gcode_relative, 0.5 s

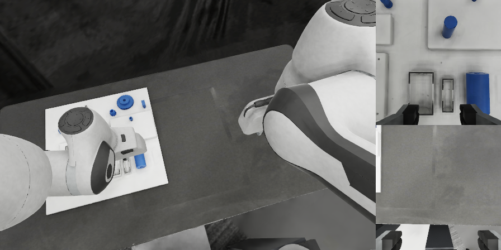R 325 -249 316, -4 -1 -100, -1 -100 1, 78. L 445 154 81, 2 -2 -100, -3 -100 2, 40. Camera 167 8 790, 41 -12 -90, -30 -95 -1

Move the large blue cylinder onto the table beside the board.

T2 G91 G1 X3.0 Y-37.5 Z-6.0 A0.1 B0.2 C0.1 S40.4
